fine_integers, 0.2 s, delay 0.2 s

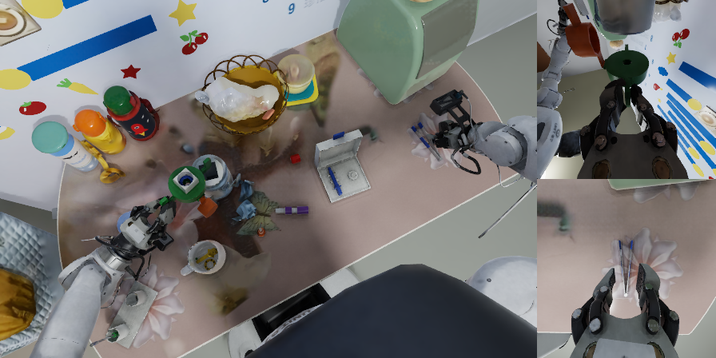R 258 -613 56, 49 -5 -87, -8 -100 1, 37. L 453 98 185, 24 -97 7, 97 24 0, 8. Camera 213 -20 914, 22 -14 -97, -54 -84 0
25796,-61313,5630,30031,-1140,7955,3746,45315,9837,18541,9852,12559,-10500,849

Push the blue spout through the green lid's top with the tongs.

26530,-61256,4160,30055,-1106,7939,3832,45315,9837,18541,9868,12555,-10519,0
